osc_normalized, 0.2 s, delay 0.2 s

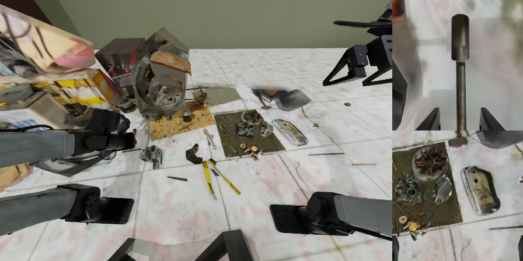R 279 -375 315, 48 1 -88, 0 -100 -1, 98. L 260 333 24, 52 12 -84, 22 -98 0, 33. Camera -13 4 464, 62 4 -78, 4 -100 -2

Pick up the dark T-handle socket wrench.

[0.000, 0.000, 0.000, 0.000, 0.000, 0.000, -1.00, 0.004, -0.004, 0.003, 0.000, 0.000, 0.000, 0.34]
